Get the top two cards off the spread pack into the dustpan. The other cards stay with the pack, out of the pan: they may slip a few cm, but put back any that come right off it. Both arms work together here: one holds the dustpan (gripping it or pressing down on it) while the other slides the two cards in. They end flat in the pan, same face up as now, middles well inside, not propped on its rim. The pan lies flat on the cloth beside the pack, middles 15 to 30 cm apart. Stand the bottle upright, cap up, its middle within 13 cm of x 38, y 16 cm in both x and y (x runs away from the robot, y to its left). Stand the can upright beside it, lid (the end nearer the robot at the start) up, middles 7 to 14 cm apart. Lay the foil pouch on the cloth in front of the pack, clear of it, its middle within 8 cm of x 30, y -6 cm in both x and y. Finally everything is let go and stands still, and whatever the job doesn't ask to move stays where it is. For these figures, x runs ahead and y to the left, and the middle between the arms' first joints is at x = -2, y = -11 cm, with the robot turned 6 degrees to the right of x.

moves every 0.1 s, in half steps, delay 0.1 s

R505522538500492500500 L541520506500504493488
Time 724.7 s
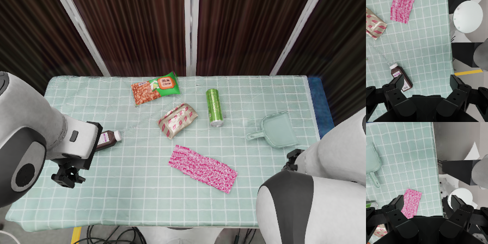C565 R552645272498600497484497401085e537559157 L431644291500600498484498401085e413559175

R512544577500482500500 L582542512498508485488
R516568613500474500492 L620564519495510478476
R518588632496470500492 L642584520492514474487
R522600642494470499489 L645596523489514475476
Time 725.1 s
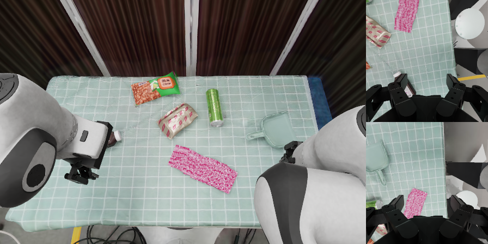C565 R553649281498600502490501401081e538557165 L441646293507600500481501402067e412558178

R522604644492470498500 L643600526488514474487
R523604643494468499493 L641602527488516474474
R523602640495468497500 L638600527489516472486
R524600638497468498493 L637598529489518472473
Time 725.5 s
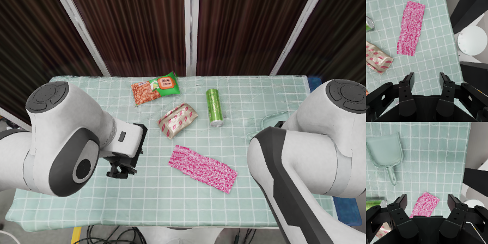C565 R556662299498600501504501400072e542552190 L461658295520598495475501403041e413553193

R523600636497470498500 L637596532489518472486
R522600630498470496493 L635598535487518471472
R521600627499472497500 L634602537487518471484
R516592613498478499494 L630608537485518470480
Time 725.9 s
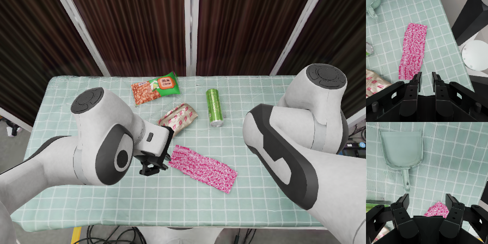C565 R559675317499600500518501402065e545554214 L480670297533594489467501405013e419551211

R515582598498484499500 L627614537485518470494
R511566579498490499500 L622618534485520467495
R509554566500494500500 L616622533484520465500
R505534545 L599614525485518467500
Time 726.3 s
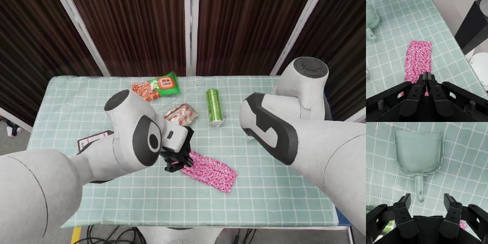C565 R561686330500600500524500403060e546560230 L497684300547586479459500409001e430555231

R501520529 L586604517484516472500
R500512516 L565586512488512481499
R498508511 L550568509494506487499
R499508506 L535542507496502491499
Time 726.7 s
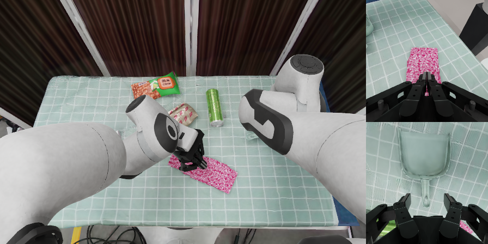C565 R561689334500600500524500403060e547562235 L508698302554579470453499412001e439563247

R499508506 L523522505498502492499
R499508506 L513510506500500493499
R499508506 L510506506500500493499
R499508506 L510506503
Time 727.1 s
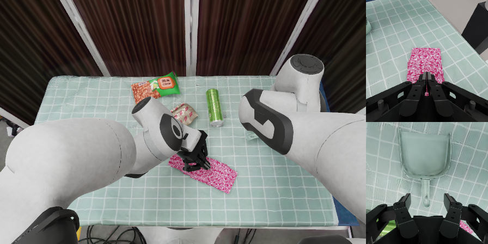C565 R561688334500600500524500403060e547562235 L510702302554578469452499412001e441566250

R499508506 L509506501
R499508506 L510508499
R499508506 L510508499
R499508506 L510508499
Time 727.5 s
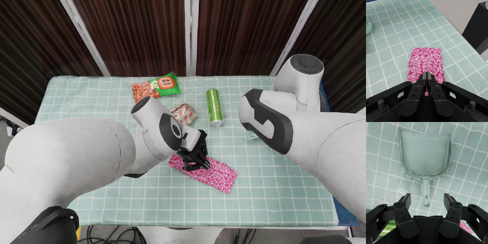C565 R561689334500600500526500403060e547563235 L510701303555578469452499412001e441566251

R498506503 L510508499
L510508499
L507508500
L504508500
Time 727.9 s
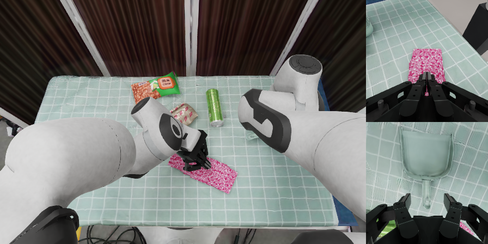C565 R561690334500600500526500403060e546563236 L511701303556577470452500412001e441566251

L503506502
L503502502
L503500502
hold
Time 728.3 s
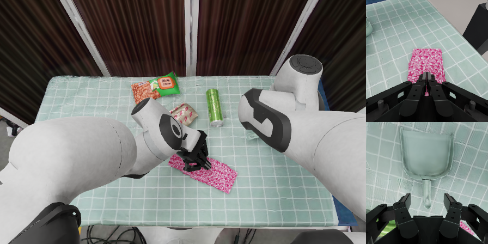C565 R561690335500600500526500403060e546563236 L511702303556577469452500412001e441566252

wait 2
R498530499
R498562499
R498592499500498500500
R497616498
R498604496
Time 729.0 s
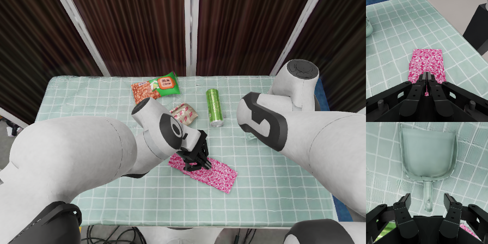C565 R561696335500600501526501403060e547566239 L511702303557576469452500412001e441567252

R496582495
R496554500
R495534501
R495516504
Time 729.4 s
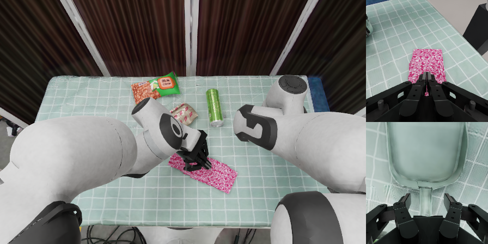C565 R562709334500600500526500404060e547571246 L511702303557576469452500412001e441567252

R494508506
R494504506
R494502506
R493504503
R493504503
R493504503
R493504503
R493504503
R493504503
R495504501
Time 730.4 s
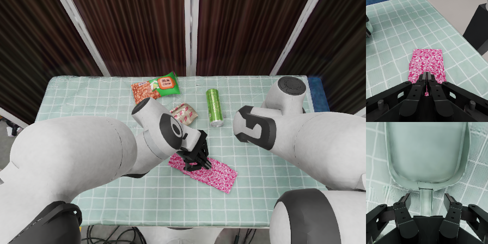C565 R561710334500600500526500404060e547571247 L511702303557576469452500412001e441567252

R496504502
R499504502
hold
hold
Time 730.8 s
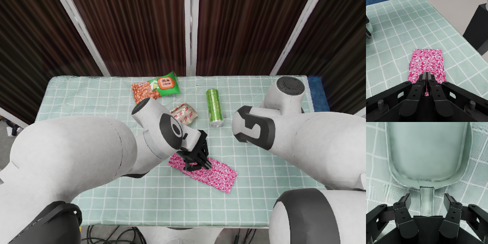C565 R561711335500600500527500404060e547572247 L511702303557576469452500412001e441567252

hold
R502502501500500500460
R502500501500500500460
R502500501500500500460
R502500501500500500460
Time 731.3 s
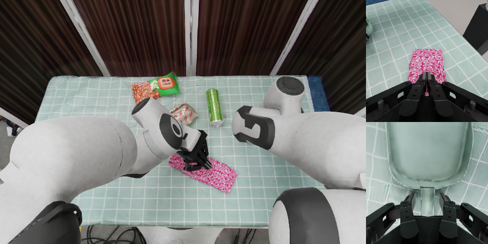C565 R561711335500600500527500404037e547572247 L511702303557576469452500412001e441567252

R503500499500500500470
R501500498500500500478
R501500498500500500478
R501500498500500500478
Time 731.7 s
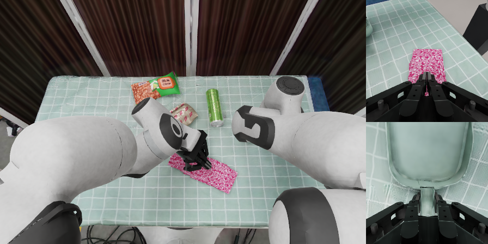C565 R561711335500600500527500404022e547572247 L511702303557576469452500412001e441567252

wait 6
R505476491500494500490 L514502492
R508452486500488500490 L526502483
R518434471499468502490 L537506478
R522418455497452501490 L542512474501498503499
R530414432495440501490 L541522475
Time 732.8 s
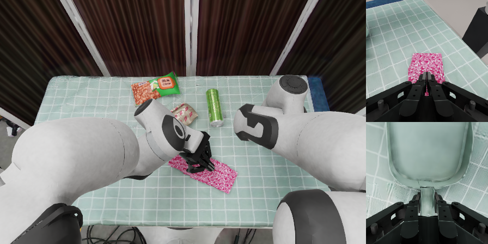C565 R562708335499600501535501406022e548571246 L515702300558575468451500413001e442567252

R534416413496434500490 L537532478503496507499
R537426396496432500490 L526540483503496507499
R539434386494430499490 L520542491501496505499
R539444378495430497490 L510540499502496504499
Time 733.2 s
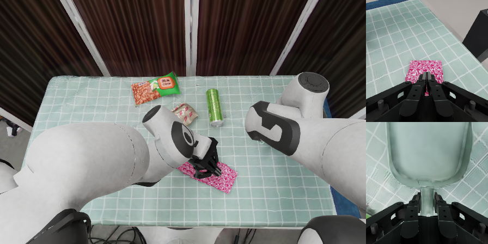C565 R567699329497600500563502423022e551565237 L520704296558575468452500412001e444568252

R538450376495430497490 L506534506
R537456373495430497490 L504526509
R536462372493430496490 L504518509
R533466373493430496490 L505514508
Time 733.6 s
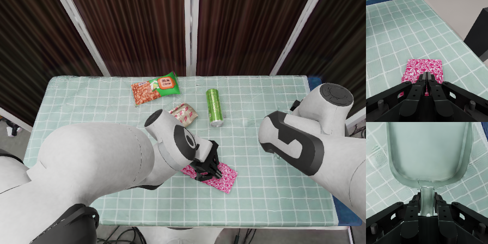C565 R574694315497600499586502450022e551559227 L520707296558575468453499412001e446569253

R530470373493430496490 L505510508
R527476378495430497490 L504510505
R526480380496430495490 L502508504
R523484385496430495490 L502508504
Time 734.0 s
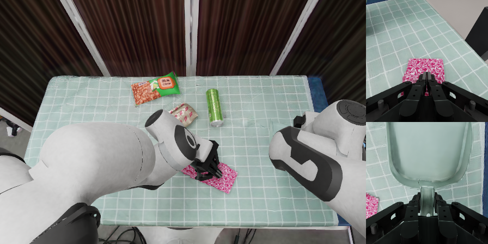C565 R579693301497600496599502483022e550555218 L521708296558575469453500412001e446570254

R520488390497430493490 L502508504
R512494400499430495490 L502508504
R508498406499430495490 L502508504
R503504413499430495490 L503508502
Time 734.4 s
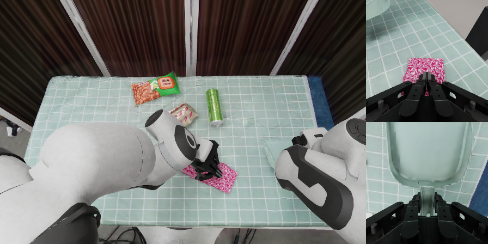C565 R582693289499600494598502519022e549553211 L521708297558576469453500412001e446570254

R499506420499430495490 L503506499
R494508429499430495490 L503504499
R490510435500430496490
R485512444500430496490
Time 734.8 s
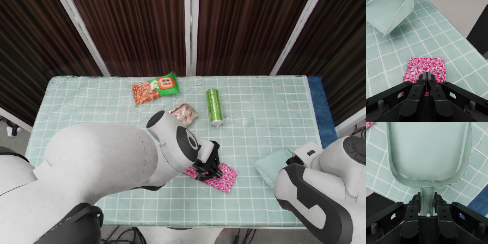C565 R582696280503600493585501552022e548552207 L521709296557576470453500412001e447570254

R479514450500430496490
R474516458501430494490
R467516466501430494490
R461520476500438496490
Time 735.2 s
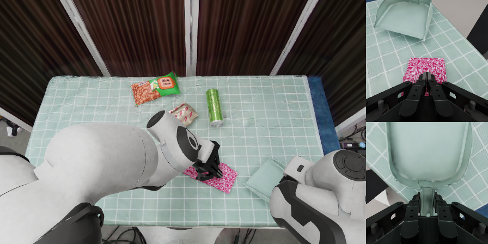C565 R580700275506600494562501579022e548552206 L521709297557576470453500412001e447570254

R455524482499444497490
R457526490501462498490
R458530496501478498490
R469526497498490499490
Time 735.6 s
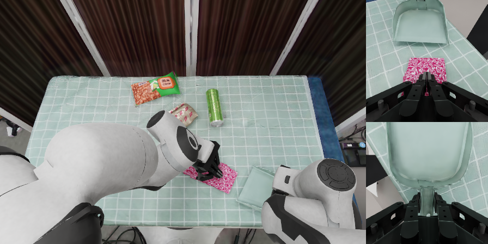C565 R575703274509600497541499591022e547552207 L521709297557576470453500412001e447570254

R477520495
R485512493
R490506497
R492504498
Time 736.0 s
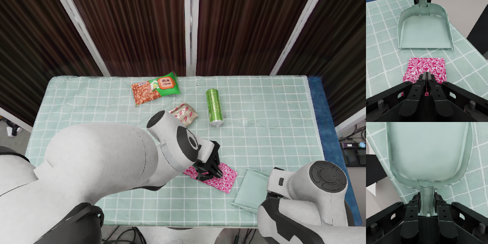C565 R573705274508600497537500593022e548553209 L521709297557576470453500412001e447570254

R492504498
R492504498
R492504498
R485504502 L497502501
R478506505 L497506501
R477510507 L497510501
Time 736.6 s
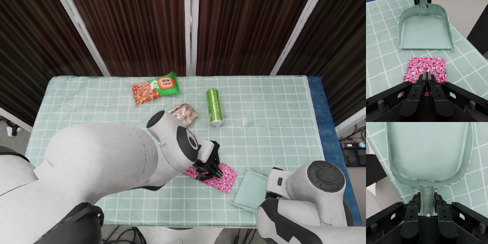C565 R572705274509600497537500593022e548553209 L521709297557576470453500412001e447570254

R479512508 L497514501
R486516508 L498518499
R490518505 L498522499
R495514504 L500524500
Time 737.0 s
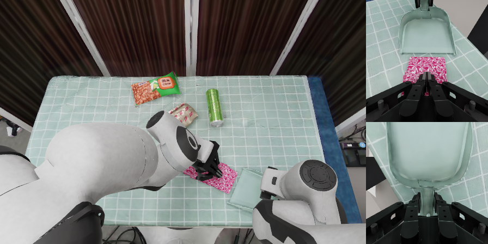C565 R569707274509600497537500593022e548553211 L521710297557576470454500411001e447570254

R498510503 L500524500
R500506504 L502518501
R500504504 L501518503
R500504504 L501518503
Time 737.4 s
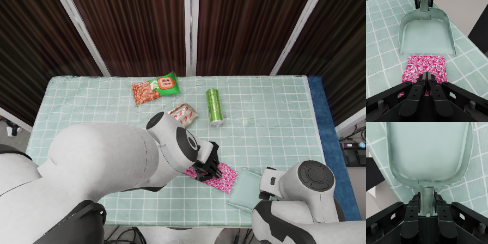C565 R569708275509600497537500593022e548554212 L521711297557576470454500411001e447571255

R500504504 L501518503
R500504504 L501518503
R501504503 L501518503
R499502502 L501518503
L502518501
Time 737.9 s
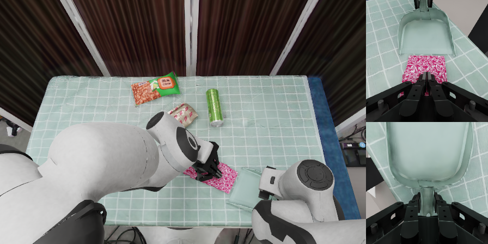C565 R569708275509600497537499593022e548554213 L521711297557576470454500411001e447571255

L500518500
L500518500
L500518500
R499502497497500498490 L500518500
R501504498496500495490 L500518500
R502504497 L509520496
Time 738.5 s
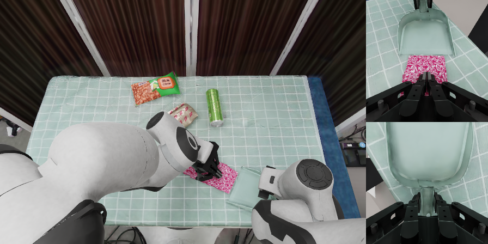C565 R569708275510599497537499593022e548554213 L521711297557576470454501411001e447571255

R500504496 L517522491
R500504496 L524526487
R501504494 L531528484
R501502494 L537530478
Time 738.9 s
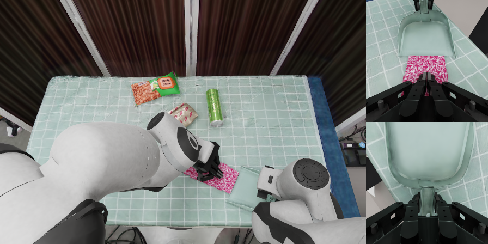C565 R568708276511599497538499593022e548554213 L522711297558576470454501411001e448571255

R501502494 L542530474
R501502494 L545532469
R503502495 L546532467
R503502495 L545534464
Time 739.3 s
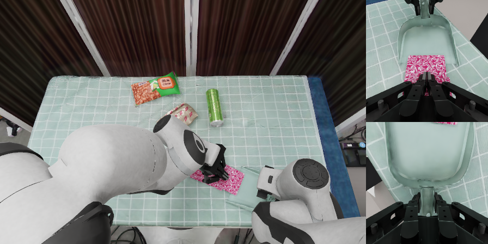C565 R568708276511599497538499593022e549554213 L527711295559576471454502411001e449572255

R501502494 L545534464499502506499
R501502494 L545534464497502505499
R501502494 L546534462497500505499
R501502494 L546532462496498507499
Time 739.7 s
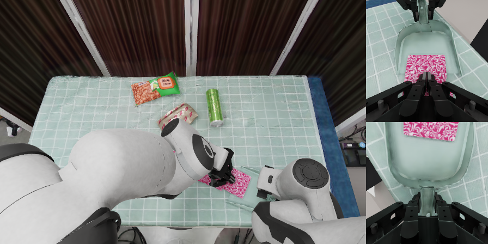C565 R568708276511599497538499593022e548554214 L533711292559576471452503412001e452573255

R501502494 L547530461496498507499
R501502494 L544530461496498507499
R501502494 L541528464494498506499
R500502496 L537528466494498506499
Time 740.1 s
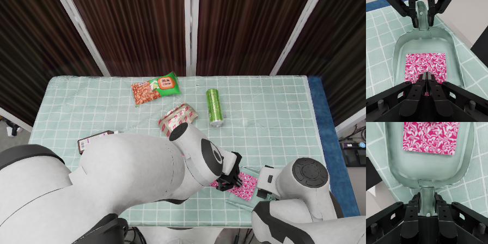C565 R569708275511599496538500593022e548554214 L538712289558576471452503412001e454574254

L531528468494500506499
L531528468494500506499
L532528466494500506499
L535528465494500506499
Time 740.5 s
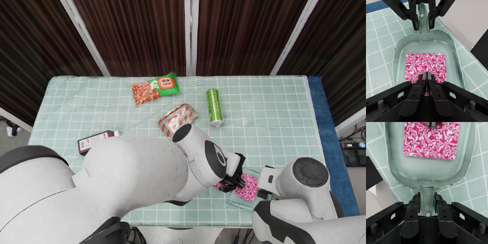C565 R569708275511599495538500593022e549554214 L541711288558576471453503412001e455574254

L535530465494500506499
L532530466494500506499
L527530467494498506499
L523532470494498506499
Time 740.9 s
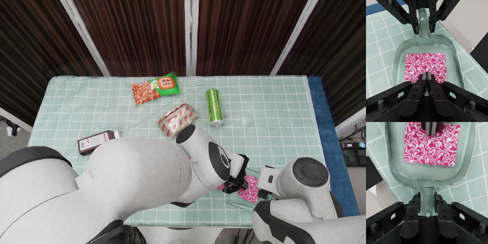C565 R569709275511599495538500593022e549554214 L543711287558576471452503412001e456575253

L519532472494498506499
L516532474494500506499
L513532475494500506499
L512532477494500506499
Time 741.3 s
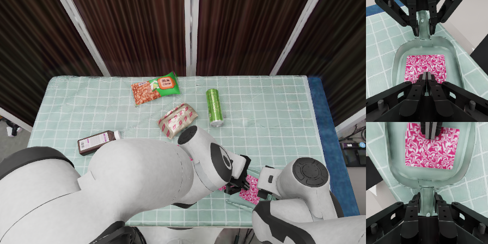C565 R569709275511599495538500593022e549554214 L544711286558576471453503412001e456575253

L512532477494500506499
L512532477494500506499
L506510487494500506499
L501488498494500506499
L488460504496498507499
L473432509498496511499
R507502500501500503490 L442414519504488524499
R519504500504500505490 L414402523510480537499
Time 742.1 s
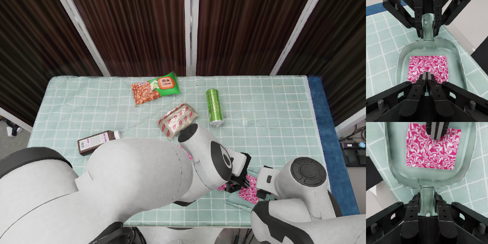C565 R568709275511599495537501593022e549554214 L544709289557577472455502411001e455573252

R529506499505502508490 L381404524516474547514
R536510498505502508490 L358410522518472551509
R533508499505502508490 L343420520517472550521
R531506500506502506490 L337432523513472548509
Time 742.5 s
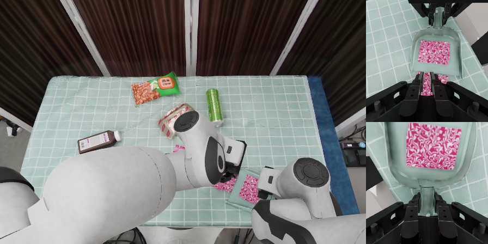C565 R569710275510599495537501593022e549554215 L531698297543589484465500406012e449565243

R525502501504502505533 L333444525513472545522
R522500502505502503533 L334454528511472544511
R522500502505502503533 L336460524507474542520
R521498504505502503525 L339464522504474540510
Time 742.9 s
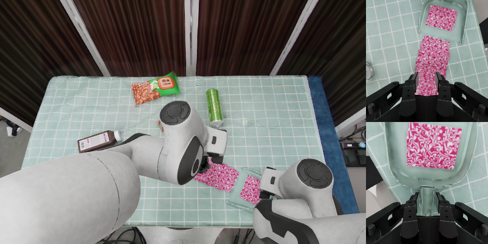C565 R570710274509599495537502593036e549555216 L508691306523597496478501402033e440558235

R523498505505502503513 L341468523502474539520
R522496506505502503500 L340470525501474540511
R522474506505502503500 L339474526501474540520
R521450508505502503500 L338476528501474540511
